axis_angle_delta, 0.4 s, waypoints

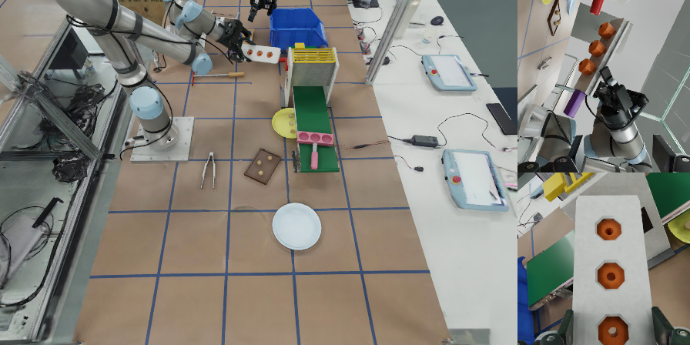R 403 -74 231, 72 14 -67, -29 -82 -49, 69. L 408 186 257, -20 -98 10, 35 2 94, 65. Camera 427 -1124 998, 0 50 -87, 100 -1 -1

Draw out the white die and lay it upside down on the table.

right position: 0.6 6.9 1.1; rotation: 1.00 -0.06 -0.04 20.8; gripper: 2.8
left gripper: 6.6
